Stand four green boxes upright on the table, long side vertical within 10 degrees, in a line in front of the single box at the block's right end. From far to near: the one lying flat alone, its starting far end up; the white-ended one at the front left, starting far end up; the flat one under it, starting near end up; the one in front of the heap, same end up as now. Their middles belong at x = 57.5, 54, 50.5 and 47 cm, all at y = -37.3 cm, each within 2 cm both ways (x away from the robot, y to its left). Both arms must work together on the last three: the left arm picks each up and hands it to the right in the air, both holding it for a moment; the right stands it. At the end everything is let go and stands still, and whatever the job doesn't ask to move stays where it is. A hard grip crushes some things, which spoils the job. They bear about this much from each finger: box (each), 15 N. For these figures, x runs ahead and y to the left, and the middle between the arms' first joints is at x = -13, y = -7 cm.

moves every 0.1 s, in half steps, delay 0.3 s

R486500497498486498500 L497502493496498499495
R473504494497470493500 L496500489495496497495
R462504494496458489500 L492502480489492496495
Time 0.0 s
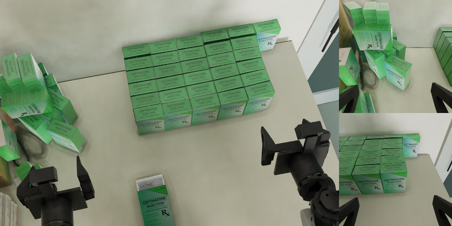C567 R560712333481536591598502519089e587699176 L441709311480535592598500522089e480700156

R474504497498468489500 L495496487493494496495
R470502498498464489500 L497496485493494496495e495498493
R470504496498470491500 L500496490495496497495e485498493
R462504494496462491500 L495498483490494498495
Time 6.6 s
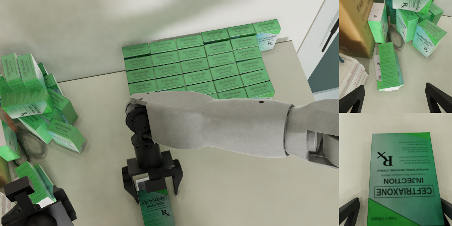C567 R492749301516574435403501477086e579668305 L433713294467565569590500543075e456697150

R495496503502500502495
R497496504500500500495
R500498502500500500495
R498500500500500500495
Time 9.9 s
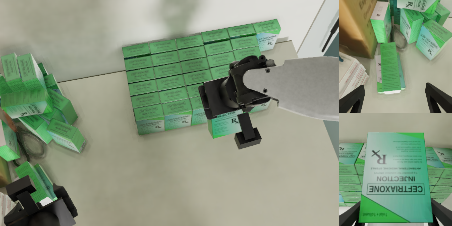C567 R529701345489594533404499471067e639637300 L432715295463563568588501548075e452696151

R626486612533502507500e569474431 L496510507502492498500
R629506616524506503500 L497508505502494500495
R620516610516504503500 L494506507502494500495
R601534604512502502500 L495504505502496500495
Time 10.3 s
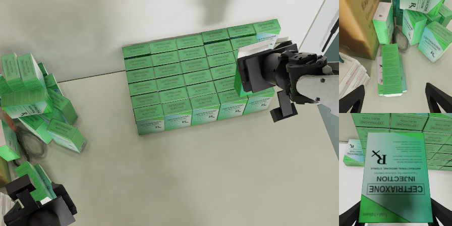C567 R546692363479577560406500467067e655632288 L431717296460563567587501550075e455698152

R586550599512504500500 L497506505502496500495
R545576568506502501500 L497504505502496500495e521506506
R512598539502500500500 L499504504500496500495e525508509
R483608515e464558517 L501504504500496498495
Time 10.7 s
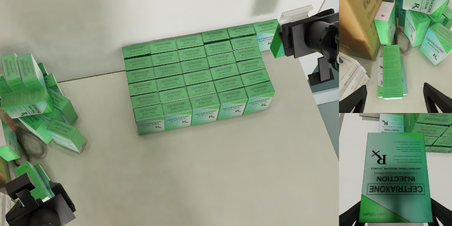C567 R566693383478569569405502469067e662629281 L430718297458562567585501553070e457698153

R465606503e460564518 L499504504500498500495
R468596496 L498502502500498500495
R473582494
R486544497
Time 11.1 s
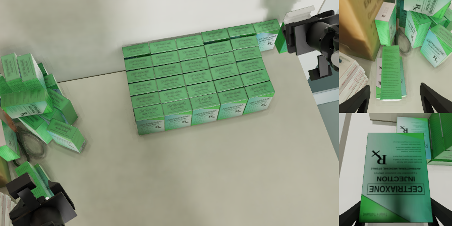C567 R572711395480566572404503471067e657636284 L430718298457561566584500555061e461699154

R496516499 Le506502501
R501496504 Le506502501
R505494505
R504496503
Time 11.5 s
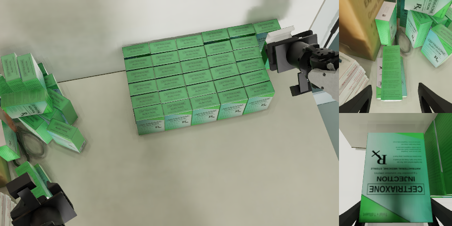C567 R566726392479568570405502469067e651644286 L430719298456561566583500555057e462700155

hold
hold
hold
R500514510 L493516507502502502495
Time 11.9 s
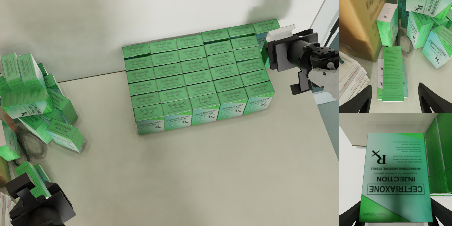C567 R567725393479567571405502469067e651644286 L429718298456561566583500556057e462700155

R500526522 L485532513505502503495
R498530522 L483544515505500503495
R491530513498500500500 L483544513
R485526501 L491542513
R486526497 L494540511e506504509
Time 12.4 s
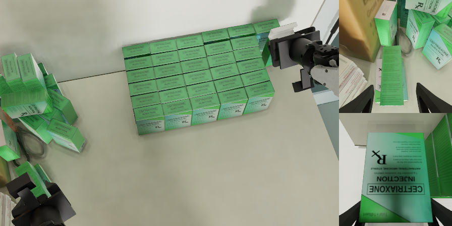C567 R570726396479567571405502470067e650645287 L428722299456559567583499555052e461700155

R493518496 L492538509500500502495e507504507
R496510497 L494536507500500500495
R495508495498500500514 L497520505502500500495
R495508495498500502509 L500506502502500500495
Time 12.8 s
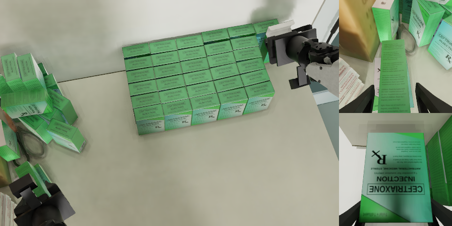C567 R568728399479567572405502470067e648646288 L426731301455559568584500555049e460700156

R495508495 L500500500500500500495
R497506495 L502500500500500500495
L502500500500500500495
L500500500500500500495
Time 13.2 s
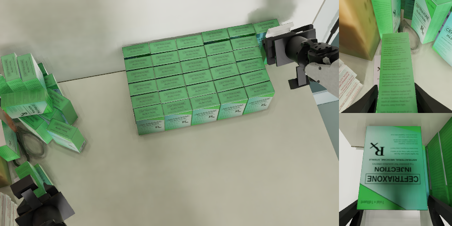C567 R568729399479567571405502470077e647647288 L425735302455558568583501555041e460701157

L500500500500500500495
L500500500500500500495
L500500500500500500495
L500500500500500500495
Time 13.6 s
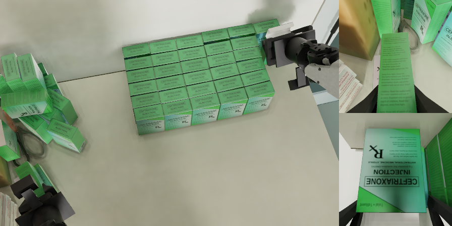C567 R567729398479567571405502470076e647647288 L425735302455558568583501555035e460701157

L500500500500500500495
L500500500500500500495
L500500500500500500495
L500500500500500500495
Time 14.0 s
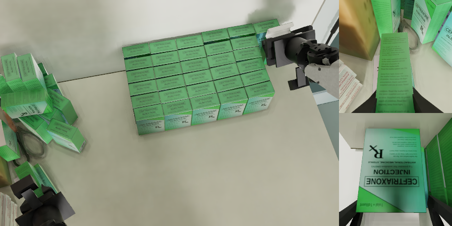C567 R567729398479567571405502470076e647647288 L425735302455558568583501555028e460701157

L500500500500500500495
L500500500500500500508
hold
hold
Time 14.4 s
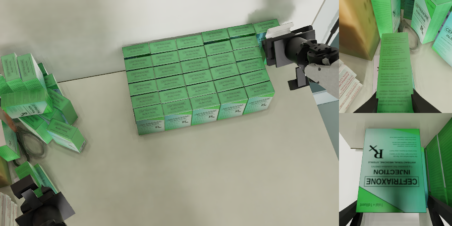C567 R567729398479567571405502470076e647647288 L425735302455558568583501555026e460701157

hold
R500500500500500500495
R500500500500500500495
R500500500500500500495
R500500500500500500495
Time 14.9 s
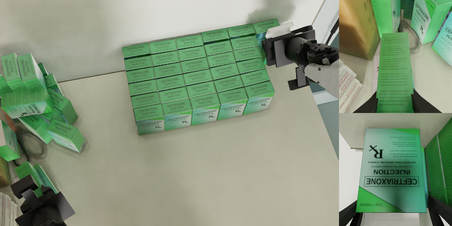C567 R567729398479567571405502470075e647647288 L425735302455558568583501555027e460701157

R500500500500500500495
R500500500500500500495
R500500500500500500495
R500500500500500500495
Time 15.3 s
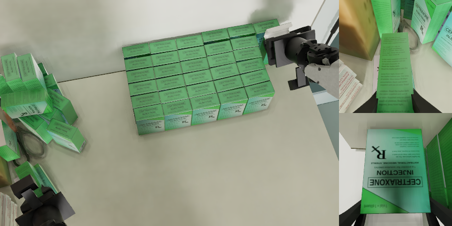C567 R567729399479567571405502470068e647647288 L425735302455558568583501555027e460701157

R498500500500500500508
R494500499
R492500498
R492500498
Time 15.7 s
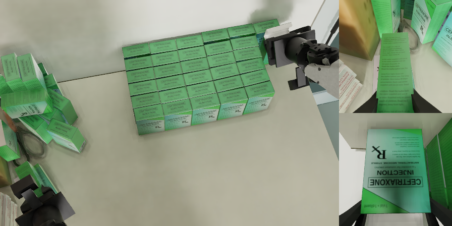C567 R567729399479567571405502470067e647647288 L425735302455558568583501555027e460701157

R494500499
hold
hold
hold
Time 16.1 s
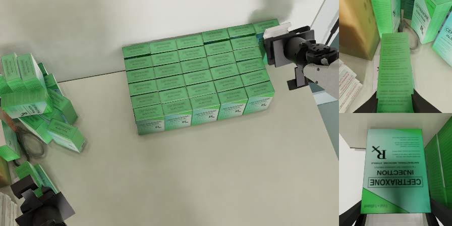C567 R567729399479567572405502470067e647647289 L425735302455558568583501555027e460701157

R494500499
R490502498
R492502498
R494502499
R498500500500500500514
R500500498500500500509
hold
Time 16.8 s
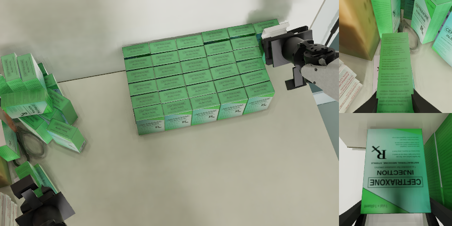C567 R566729399479566572404502471067e646647289 L425735302455558568583501555027e460701157

hold
hold
hold
hold
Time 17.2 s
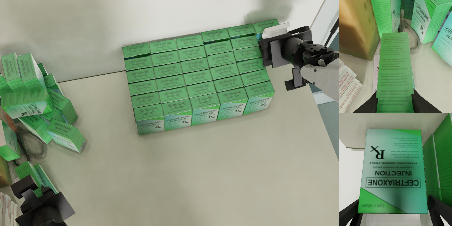C567 R565730398479567572404502470077e646647289 L425735302455558568583501555027e460701157

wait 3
R502490500 L507474497
R504478501 L513448495
R507468497 L528422493504504501500
R505466495 L536416495506508501500
R509444484500500500508 L565430503512520502500
R515422477502500500508 L585444511520532504500
R512406460499496504505 L606464520525544505500
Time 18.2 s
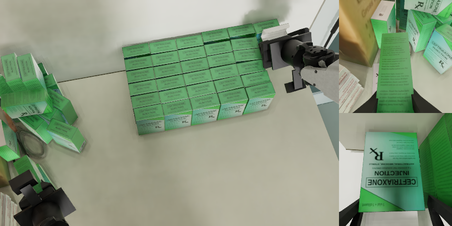C567 R565729396479568571405502470076e648646288 L428723302456556570584500554027e460700156

R516404452497494505500 L602474521527546508500e433476476
R488420428485482515500 L605478526529548510500e434482493
R461434412477470524500 L609480528529548508500
R439444400469462530500 L610478531529548508500
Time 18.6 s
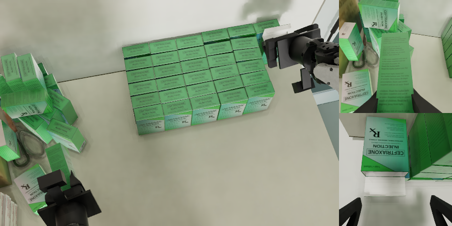C567 R565715389476568569406499467083e655640284 L448713306474545586595494532027e454697152

R437448397469460530500 L603474533531548508500
R435448397467460532500e517490477 L603472535531548508500
R435450399467460532500e509500486 L607472534531548508500
R431454396466460534500 L609472535531548508500
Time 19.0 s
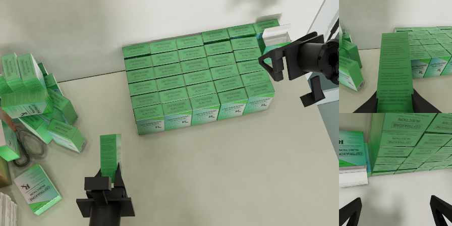C567 R556704370450573547417476450083e662633278 L472709311504526597600495497027e443695153

R433474380463460529500 L607470536531548506500
R435468397468464528500 L595472536529544506500e493524582
R440464414472466527500 L587472536529540506500e504524582
R455474440480474518500 L563478529522528504500
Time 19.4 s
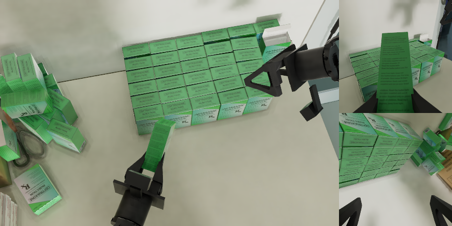C567 R541692349424564512444445438083e664631276 L496704317537506593593503462027e435697165

R466482458487482514500 L549484522514520501500
R485494483495494505500 L520486512508508500500
R495498495 L505496505
hold
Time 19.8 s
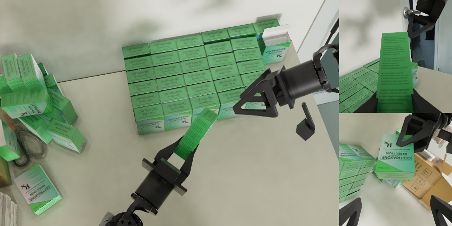C567 R531685332415550484468426440083e663633277 L512701322560494580580514441027e434701179

hold
hold
hold
R488518500
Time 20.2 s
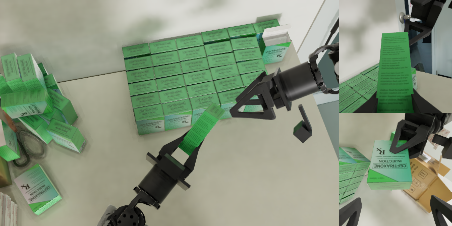C567 R530685331415549482470425441083e661634278 L513700323562492578578516440027e434702181

R474534499500498502500
R460538494
R455532489
R457522489500500502495
R461518492500500502495
R475512493498498500495
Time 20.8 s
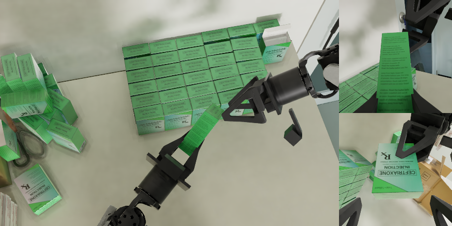C567 R526691331415548481470425442083e659637280 L513700323562492578578515440027e434702181

R487504495498498500495
R498498502500500500495
R500500502502500500495
R500500502502500500495
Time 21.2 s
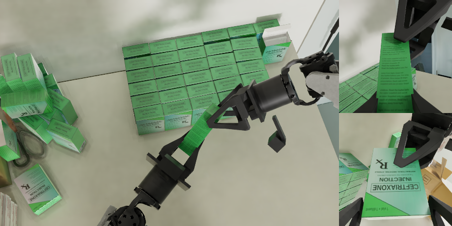C567 R519694328414548480472424441077e655640283 L513700323562492578578515440027e434702181

R500498502500500500495
R500498502500500500495
R500500502500500500495
R500500500500500500495
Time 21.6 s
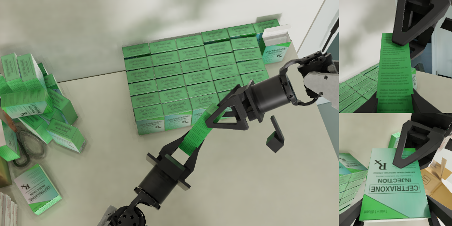C567 R519694328415548480472424441070e655641283 L513700323562492578578515440027e434702181

R502500500500500500495
R500500500500500500495
R500500500500500500495
R500500500500500500508
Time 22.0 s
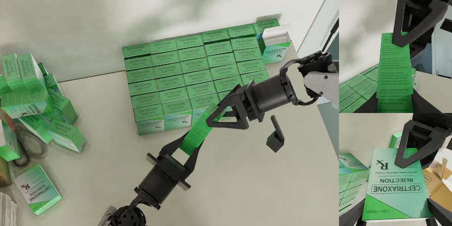C567 R519694329415548480471425441064e655641283 L514700323562492578578515440027e434702181

hold
hold
hold
L498500498500500500540
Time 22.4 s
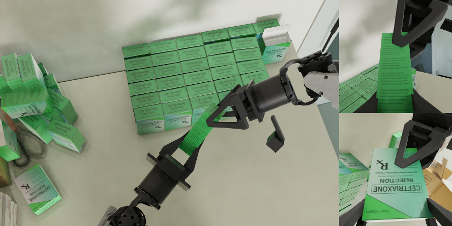C567 R519694329415548480471425441064e655641283 L514700323562492578578515440027e434702181

L496500497500500500540
L481504476500500500540
R502498500 L464506456500500500523
R524486505 L441512439496494499511
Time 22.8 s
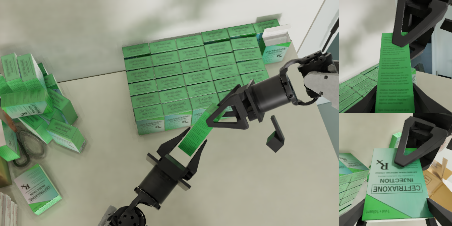C567 R519694329415548480471425441064e655641283 L514700323562492578578515440048e434701180

R545476511 L423522435490488500500
R571474531504510491500 L407528448478474498500
R587474553508518483500 L400528459468462496500
R595480577514528470500 L394528470462456494500
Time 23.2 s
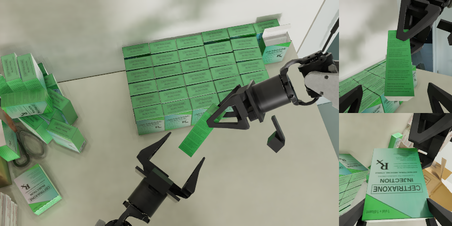C567 R521693328415548479472424442064e656640283 L506700316559492580580515442080e430698172

R596490589518534463500 L400528471463456492500
R597496595519538457500 L399528473465454493500e544488434
R593492593517538457500 L399526475465454493500e559496443
R593492595519538457500 L403524476465452491500
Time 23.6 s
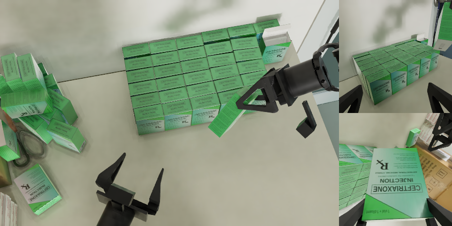C567 R537692340422562495451434443064e663633277 L484705309535509593593503465080e427691157

R589490594519538457500 L403524476465454493500
R589496594519538457500 L398524479465454493500
R586500597519538457500 L398522481467452493500
R560532584517530467500 L405530485467452491500
